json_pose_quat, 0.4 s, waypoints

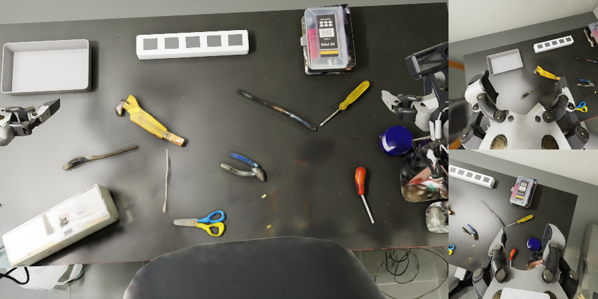R 445 -345 251, 71 20 -67, 30 -95 4, 77. L 456 342 294, 78 -23 -58, -26 -96 4, 121. Camera 199 5 969, 20 -1 -98, -6 -100 0
{"right": {"position": [0.445, -0.345, 0.251], "rotation": [0.043, -0.903, -0.146, -0.402], "gripper": 0.077}, "left": {"position": [0.456, 0.342, 0.294], "rotation": [0.077, 0.883, -0.110, 0.451], "gripper": 0.121}}

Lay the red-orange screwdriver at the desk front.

{"right": {"position": [0.411, -0.339, 0.202], "rotation": [-0.050, -0.865, -0.453, -0.209], "gripper": 0.046}}
